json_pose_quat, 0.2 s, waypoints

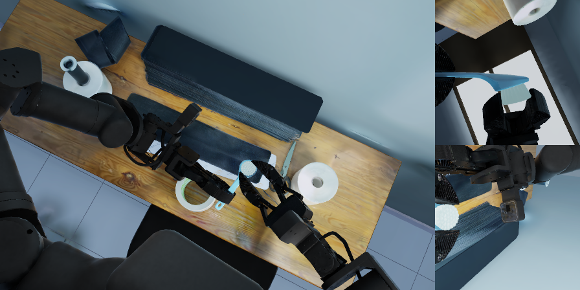R 295 -9 258, 43 81 -40, 90 -35 25, 31. L 231 13 190, -17 -98 -7, -41 1 91, 5. Camera 161 6 1133, 17 9 -98, 44 -90 0
{"right": {"position": [0.295, -0.009, 0.258], "rotation": [0.215, -0.651, -0.526, -0.503], "gripper": 0.031}, "left": {"position": [0.231, 0.013, 0.190], "rotation": [0.677, 0.699, -0.212, 0.085], "gripper": 0.005}}

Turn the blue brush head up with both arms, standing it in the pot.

{"right": {"position": [0.283, -0.002, 0.258], "rotation": [0.178, -0.602, -0.560, -0.541], "gripper": 0.001}, "left": {"position": [0.229, 0.015, 0.182], "rotation": [0.666, 0.687, -0.250, 0.152], "gripper": 0.000}}
